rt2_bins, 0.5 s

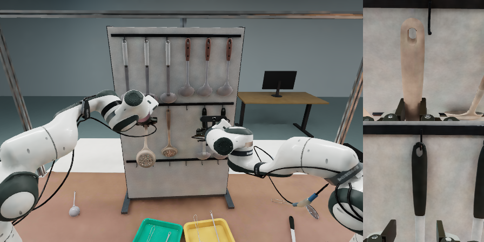R 599 -127 596, 97 6 -24, 6 -100 1, 51. L 597 203 620, 76 5 -64, 7 -100 1, 20. Camera -394 -2 1057, 92 1 -38, 2 -100 0

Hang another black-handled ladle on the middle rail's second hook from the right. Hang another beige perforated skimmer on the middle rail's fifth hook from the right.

0 127 128 128 128 128 128 107 130 128 127 132 86 129 255
